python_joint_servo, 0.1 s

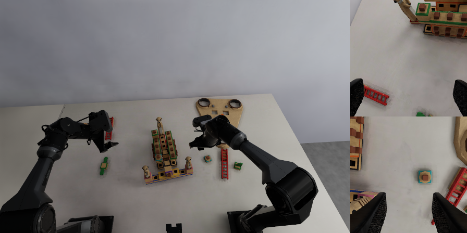R joints 29 89 -67 -4 62 15, 293 -160 178, 23 9 -97, 27 -96 -2, 50. L joints 4 79 -64 -28 58 86, 325 236 259, 45 -38 -81, -88 -36 -32, 99. Camera -96 -35 887, 62 0 -79, -3 -100 -3
right.servo_j([0.504, 1.546, -1.164, -0.067, 1.083, 0.267])
right.gripper.move(0.050)
left.servo_j([0.061, 1.370, -1.124, -0.493, 1.015, 1.494])
left.gripper.move(0.099)

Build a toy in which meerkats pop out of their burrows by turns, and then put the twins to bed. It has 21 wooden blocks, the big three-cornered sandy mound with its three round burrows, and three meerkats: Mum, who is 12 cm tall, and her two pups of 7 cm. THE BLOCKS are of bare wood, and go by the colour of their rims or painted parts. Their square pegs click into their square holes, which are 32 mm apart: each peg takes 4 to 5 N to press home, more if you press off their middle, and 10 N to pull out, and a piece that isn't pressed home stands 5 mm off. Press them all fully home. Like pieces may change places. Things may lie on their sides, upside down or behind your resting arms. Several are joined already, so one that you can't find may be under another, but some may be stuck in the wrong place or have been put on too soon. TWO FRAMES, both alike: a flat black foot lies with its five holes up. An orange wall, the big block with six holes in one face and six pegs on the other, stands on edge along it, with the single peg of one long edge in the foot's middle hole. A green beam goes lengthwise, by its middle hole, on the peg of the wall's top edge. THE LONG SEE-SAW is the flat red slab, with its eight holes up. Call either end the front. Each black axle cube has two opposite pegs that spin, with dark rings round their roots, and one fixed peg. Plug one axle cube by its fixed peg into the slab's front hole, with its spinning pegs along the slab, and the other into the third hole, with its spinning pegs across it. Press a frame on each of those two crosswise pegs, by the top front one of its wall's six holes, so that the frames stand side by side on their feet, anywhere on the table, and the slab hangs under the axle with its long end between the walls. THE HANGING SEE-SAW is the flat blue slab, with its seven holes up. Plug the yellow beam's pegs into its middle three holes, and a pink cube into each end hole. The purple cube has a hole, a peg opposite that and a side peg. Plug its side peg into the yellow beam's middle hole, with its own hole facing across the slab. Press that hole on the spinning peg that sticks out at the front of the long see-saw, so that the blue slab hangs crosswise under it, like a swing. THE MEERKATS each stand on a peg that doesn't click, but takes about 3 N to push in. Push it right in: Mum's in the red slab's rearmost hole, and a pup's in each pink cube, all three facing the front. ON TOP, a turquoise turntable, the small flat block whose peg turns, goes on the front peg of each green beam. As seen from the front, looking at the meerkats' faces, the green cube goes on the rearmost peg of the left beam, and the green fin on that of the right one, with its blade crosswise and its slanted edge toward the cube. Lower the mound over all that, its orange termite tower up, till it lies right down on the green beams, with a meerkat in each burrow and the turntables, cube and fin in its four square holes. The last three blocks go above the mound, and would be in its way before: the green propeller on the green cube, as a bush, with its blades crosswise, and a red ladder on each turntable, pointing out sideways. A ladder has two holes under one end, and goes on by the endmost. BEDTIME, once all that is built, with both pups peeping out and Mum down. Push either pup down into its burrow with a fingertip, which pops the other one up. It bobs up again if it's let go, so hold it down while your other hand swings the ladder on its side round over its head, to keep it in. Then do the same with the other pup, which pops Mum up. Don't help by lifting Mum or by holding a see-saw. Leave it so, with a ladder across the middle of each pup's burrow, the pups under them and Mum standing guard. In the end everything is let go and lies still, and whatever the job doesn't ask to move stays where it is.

right.servo_j([0.439, 1.548, -1.022, -0.074, 0.926, 0.203])
right.gripper.move(0.049)
left.servo_j([0.062, 1.372, -1.123, -0.494, 1.030, 1.482])
